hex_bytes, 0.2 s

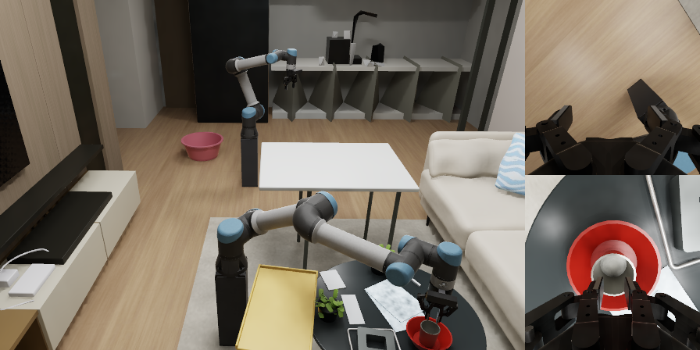R 609 1089 1045, 0 100 0, -93 0 36, 26. L 219 809 3174, -3 100 3, -68 0 -73, 85. Camera 619, 0 45 89, 100 0 0

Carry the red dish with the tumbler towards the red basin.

803805804800800800B20800800800800800800003
